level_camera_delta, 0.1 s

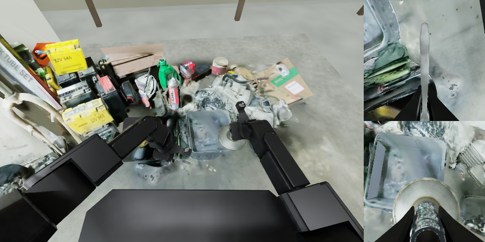R 223 600 332, -10 87 49, 98 -1 20, 34. L -48 656 236, 19 98 -7, -34 0 -94, 9. Base. Camera 780, 0 85 53, 100 0 0

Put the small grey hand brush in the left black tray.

R500500500500500500466 L500500500500500500491 B509504500
